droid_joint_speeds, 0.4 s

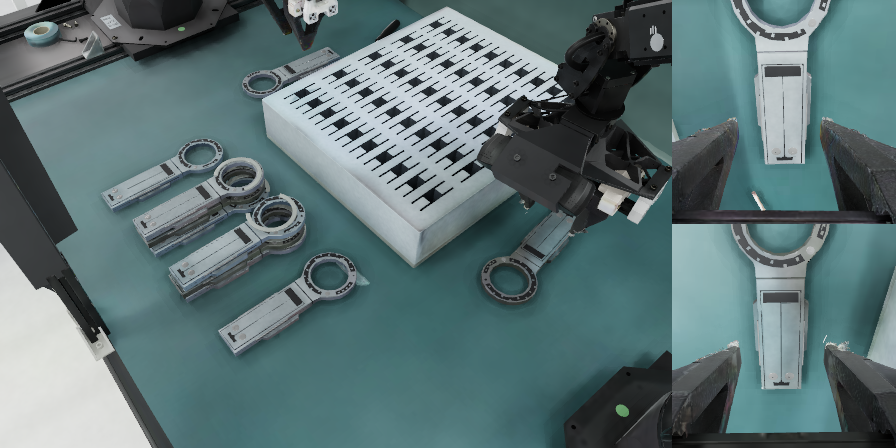R joints -22 -8 44 -1 53 -120, 107 -220 67, 1 0 -100, -15 99 0, 44. L joints 20 -7 44 0 53 113, 92 214 65, 0 1 -100, 6 100 1, 44. Camera -301 -386 510, 39 51 -77, 79 -62 -1

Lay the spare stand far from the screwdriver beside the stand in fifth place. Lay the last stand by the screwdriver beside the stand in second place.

[-0.01, 0.05, 0.03, 0.00, -0.08, -0.01, 0.33, 0.00, 0.07, 0.04, 0.00, -0.10, 0.00, 0.33]
